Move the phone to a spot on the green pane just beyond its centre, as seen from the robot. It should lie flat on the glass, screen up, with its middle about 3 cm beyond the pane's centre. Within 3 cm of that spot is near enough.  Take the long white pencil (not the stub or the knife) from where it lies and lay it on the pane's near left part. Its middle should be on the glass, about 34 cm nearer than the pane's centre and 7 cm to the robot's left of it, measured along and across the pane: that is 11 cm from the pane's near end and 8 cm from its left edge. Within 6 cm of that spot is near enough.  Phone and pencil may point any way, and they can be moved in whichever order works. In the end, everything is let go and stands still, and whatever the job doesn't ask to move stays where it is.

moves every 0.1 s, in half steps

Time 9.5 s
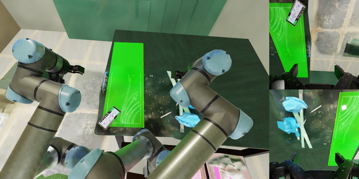C557 R564645363505588548400501507088 L423645369503588547400502503087

L509518495498502501500
L516534489496504501500
L530562481494508502500
L535574478493512504500
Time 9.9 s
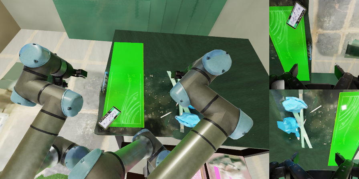C557 R564645363505588548400501507088 L426652367504590544400501507087

L550600471487518506500
L555612468483522507500
L563626464481526507500
L562628462479528508500
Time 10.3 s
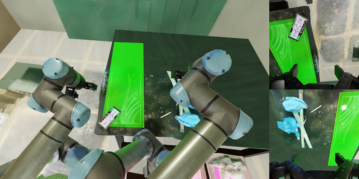C557 R564645363505588548400501507088 L436673361505594534402498521087

L564630461477530508500
L563632459477530508500
L564632461477530508500
L564634461477530508500
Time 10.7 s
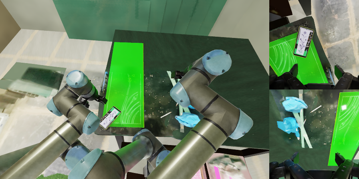C557 R564645363505588548400501507088 L447697354505598520408497539087

L559634465477530508500
L554638464477530508500
L544634471481526507500
L537630475483522507500
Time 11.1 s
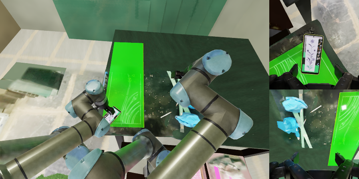C557 R564645363505588548400501507088 L457721348503600506416499555087

L523612485487516506500
L514598490489514505500
L507570496495508504500
L503556497
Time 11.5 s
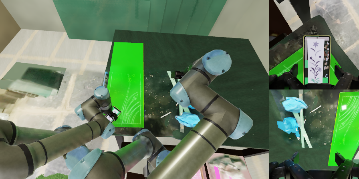C557 R564645363505588548400501507088 L459737347500600500421500561087

L502528499
L500514500
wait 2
L500502500
L499502502
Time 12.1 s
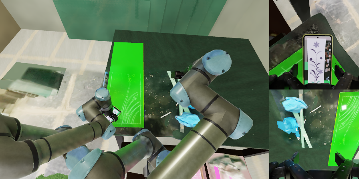C557 R564645363505588548400501507088 L459740347500600500421500561087

L499504502
L499504502
L501504502
L499506502
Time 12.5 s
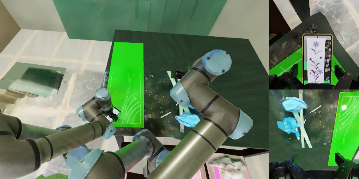C557 R564645363505588548400501507088 L459741347500600500421500561087

L499506502
L499506502
L499504502
L499506502
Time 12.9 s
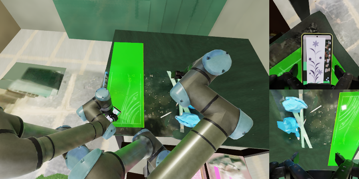C557 R564645363505588548400501507088 L459742348500600500421500561087

L499506502
L500506500
L498504501
L500506500
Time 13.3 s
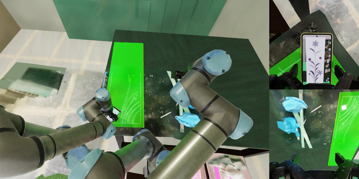C557 R564645363505588548400501507088 L459743348500600500421500561087

L499506502
L501506502
L499504502
L500504500
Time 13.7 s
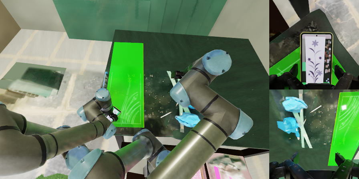C557 R564645363505588548400501507088 L459744348500600500421500561087

L500506500
L500506500
L500506500
L500506500
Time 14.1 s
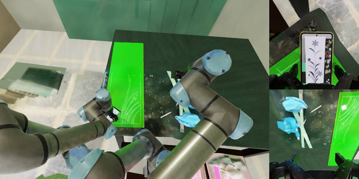C557 R564645363505588548400501507088 L459744348500600500421500561087

L500506500
L500506500
L498506499
L498506499
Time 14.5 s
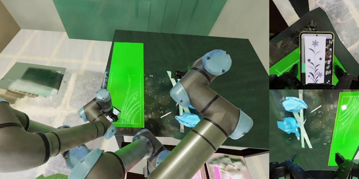C557 R564645363505588548400501507088 L459746348500600500421500561087

L500506500
L500506500
L500504500
L500504500
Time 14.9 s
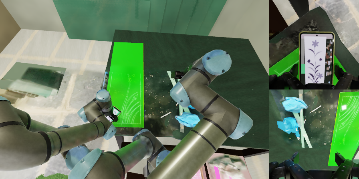C557 R564645363505588548400501507088 L459746348500600500421500561087

L500504500
L500504500
hold
hold
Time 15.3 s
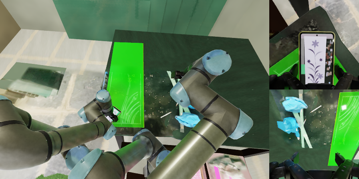C557 R564645363505588548400501507088 L459747348500600500421500561087

hold
hold
L500500500500500500481
L500500500500500500481
L500500500500500500482
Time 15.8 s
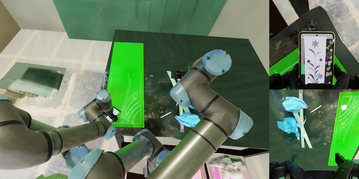C557 R564645363505588548400501507088 L459747348500600500421500561081

L500500500500500500488
L500500500500500500487
L500500500500500500487
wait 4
L500488500
L500476500
L501454504
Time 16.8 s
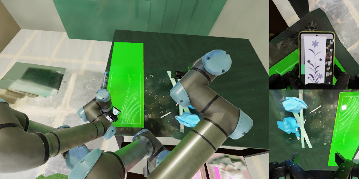C557 R564645363505588548400501507088 L459744348499600500421500561081

L502442508
L505438519
L508446527
L506470523
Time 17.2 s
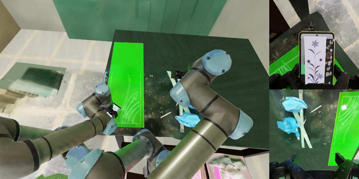C557 R564645363505588548400501507088 L460735351500600500421500561081

L503486512
hold
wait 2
L504492515
L509484531
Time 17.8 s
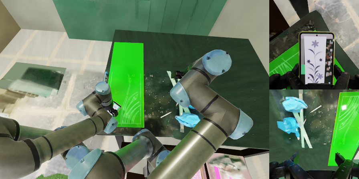C557 R564645363505588548400501507088 L460733353500600500421500561081

L516474556
L517470568
L524470591
L527472603
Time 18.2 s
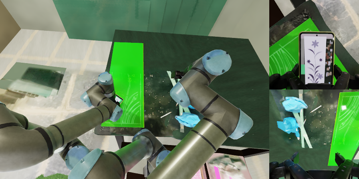C557 R564645363505588548400501507088 L464728366500600500421500561081

L532480622
L534488628
L534498636
L536500635
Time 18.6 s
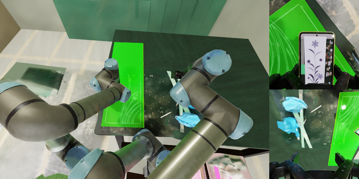C557 R564645363505588548400501507088 L470726390500600500421500561081

L535502638
L536502635
L534502636
L536502635
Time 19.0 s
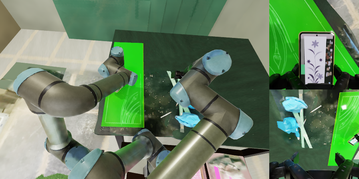C557 R564645363505588548400501507088 L476726414500600500421500561081

L534502636
L536502637
L533512632
L534522630
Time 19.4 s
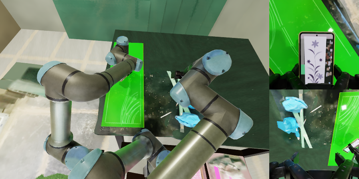C557 R564645363505588548400501507088 L483727439500600500421500561081

L525552597
L518574572
L507584531
L505576517
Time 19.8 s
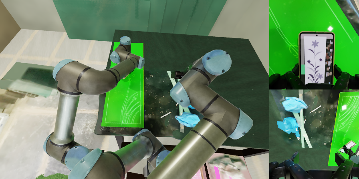C557 R564645363505588548400501507088 L486738451500600500421500561081

L501558502
L500548500
L499528498
L499520498
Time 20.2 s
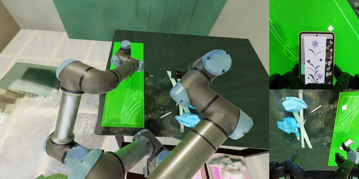C557 R564645363505588548400501507088 L486746451500600500421500561081

L499510498
L500506500
hold
hold
hold
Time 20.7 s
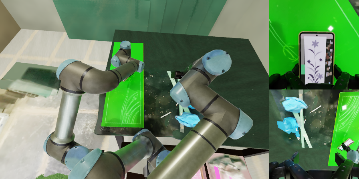C557 R564645363505588548400501507088 L486747451500600500421500561081

L500502500500500500514
L500502500500500500507
L500500500500500500507
hold
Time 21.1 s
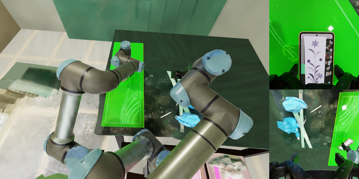C557 R564645363505588548400501507088 L486747451500600500421500561087

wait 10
R499520498498504501495 L500482500
R499540496497508503495 L500462500
R498574492493518506487 L500426500
R499588490490522507492 L500408500
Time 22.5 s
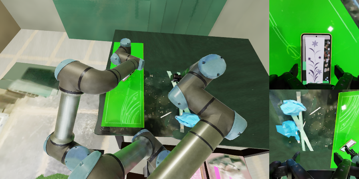C557 R564653362506589545401499514078 L486739451500600500421500561087

R499616488484534511480 L483384492
R500630485482540511488 L469374486
R498650484479550514475 L433380467
R498652484477552515487 L410398455
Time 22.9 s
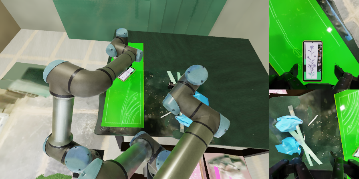C557 R564677359509594533408495539056 L478719447500600500421500561087

R498656484474556518480 L381432440
R498654484474558518492 L374452436
R498654484476558517493 L367470432
R496654485476556517500 L367470433
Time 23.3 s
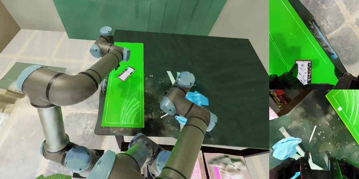C557 R564705357507599514429495570042 L456710436500600500421500561087

R498646486479548514500 L374474436
R497640488481542514500 L379474440
R498618492486532510500 L398478448
R496604495488526510500 L411482456
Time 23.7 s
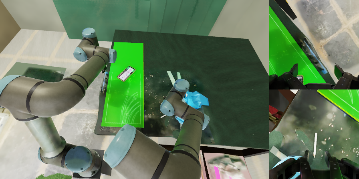C557 R563728355501600502449499586042 L435706425500600500421500561087

R499574498493514504500 L436486466
R499558498496508501500 L451488474
R500530500 L475494486
R499514498 L490498493
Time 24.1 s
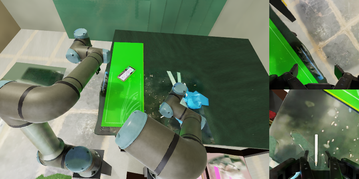C557 R563738355500600500453500588042 L427704421500600500421500561087

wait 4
R500502500
R500504500
R498506501
R498508501
R498508501
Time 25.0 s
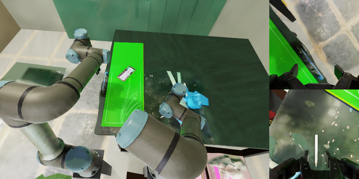C557 R563739355500600500453500588042 L427704421500600500421500561087

R500506500
R499506498
R500506500
R500506500
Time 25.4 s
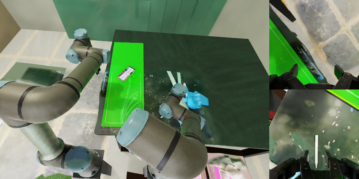C557 R563740355500600500453500588042 L427704421500600500421500561087

R500504500
R498504501
R498506501
R500506500
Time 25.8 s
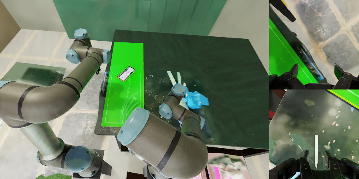C557 R563740355500600500453500588042 L427704421500600500421500561087

R500506500
R500506500
R500508500
R498508501
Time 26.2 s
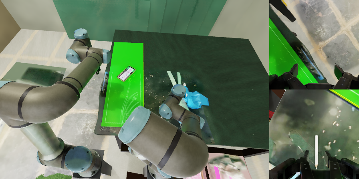C557 R563741355500600500453500588042 L427704421500600500421500561087

R498506501
R498506501
R500506500
R500506500
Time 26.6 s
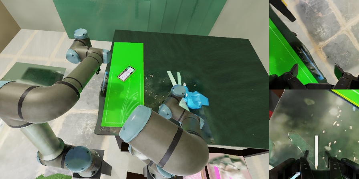C557 R563742355500600500453500588042 L427704421500600500421500561087

R500506500
R500506500
R500508500
R500506500
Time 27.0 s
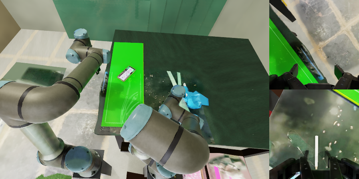C557 R563743355500600500453500588042 L427704421500600500421500561087

R500506500
R500506500
R500508500
R500508500
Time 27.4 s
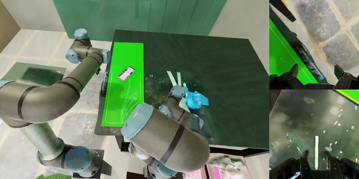C557 R563744355500600500453500588042 L427704421500600500421500561087

R500506500
R500506500
R500506500
R500504500
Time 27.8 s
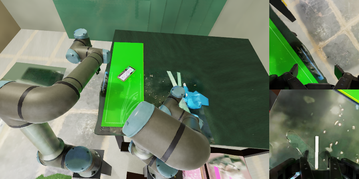C557 R563745355500600500453500588042 L427704421500600500421500561087

R500504500
R500504500
R500506500
R500504500
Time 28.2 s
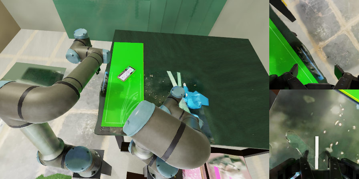C557 R563746354500600500453500588042 L427704421500600500421500561087

hold
hold
hold
R500500500500500500460
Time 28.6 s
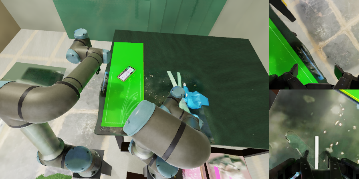C557 R563746354500600500453500588042 L427704421500600500421500561087

R500500500500500500460
R500500500500500500460
R500500500500500500475
R500500500500500500490
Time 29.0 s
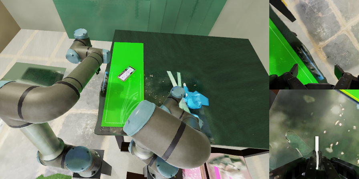C557 R563746354500600500453500588006 L427704421500600500421500561087

R500500500500500500494
R500500500500500500494
R500500500500500500494
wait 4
R500488500
R500476500
R499454502
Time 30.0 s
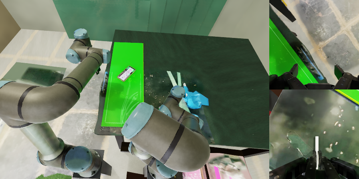C557 R563744354500600500453500588006 L427704421500600500421500561087

R497440503
R485438504
R474448503
R478470504
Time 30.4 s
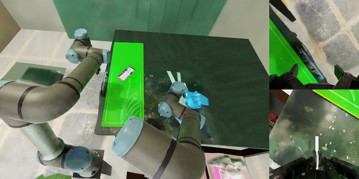C557 R560735354500600500453500588006 L427704421500600500421500561087

R490486503
hold
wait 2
R482498503
R464496504
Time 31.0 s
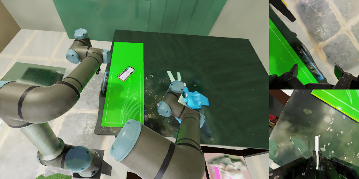C557 R558733355500600500453500588006 L427704421500600500421500561087

R433496504
R418496502
R391496504
R378498503
